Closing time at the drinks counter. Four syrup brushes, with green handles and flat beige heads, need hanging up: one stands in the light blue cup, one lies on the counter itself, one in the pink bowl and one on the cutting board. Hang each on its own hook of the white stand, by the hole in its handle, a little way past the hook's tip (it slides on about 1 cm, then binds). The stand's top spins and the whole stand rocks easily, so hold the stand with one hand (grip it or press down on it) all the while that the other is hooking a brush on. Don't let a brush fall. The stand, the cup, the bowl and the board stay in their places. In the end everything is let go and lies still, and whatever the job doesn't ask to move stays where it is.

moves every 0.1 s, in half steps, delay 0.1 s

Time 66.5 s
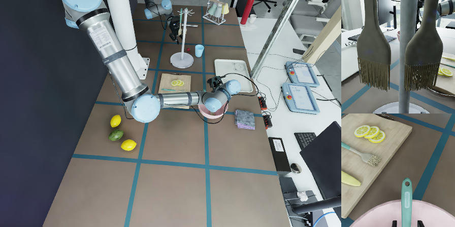C555 R563730444480585548593500538031 L524715578537544418409499459048

R499510506 L510510470489500495500
R499508506 L510510472491500495500
R501508506 L508510475491500495500
R501506506 L509508477493500497500
R501506506 L507506481493500497500
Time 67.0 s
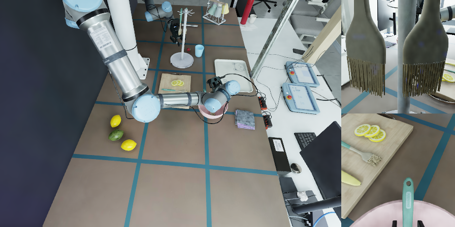C555 R563731444480585548592500538031 L525716574538538416409500459048

R501504506 L508506483
R501504506 L506506485
R501504504 L506506485
R501504504 L506506487
R501504504 L506506487
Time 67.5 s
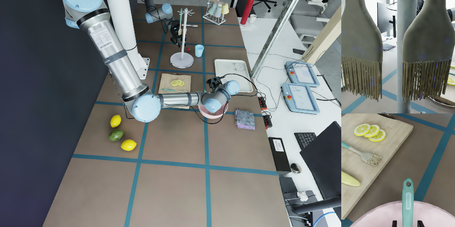C555 R563731445480585548592500538031 L526717571538536415409500459048

R501504504 L505504489
R500504502 L505504489
L505504491
L505504491
R500502500 L505502493
